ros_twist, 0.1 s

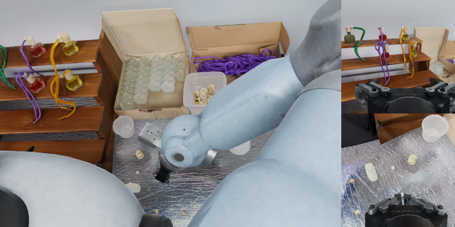R 300 -4 12, 13 36 -92, 94 -35 0, 7. L 299 322 187, 92 -28 -26, -28 -96 3, 104. Camera -24 -208 840, 52 20 -83, 11 -98 -17

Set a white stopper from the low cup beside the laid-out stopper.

right_twist: {linear: {x: 0.020, y: -0.008, z: 0.010}, angular: {x: -0.01, y: -0.04, z: -0.01}}
right_gripper: {position: 0.000}
left_twist: {linear: {x: 0.000, y: 0.000, z: 0.000}, angular: {x: 0.00, y: 0.00, z: 0.00}}
left_gripper: {position: 0.104}
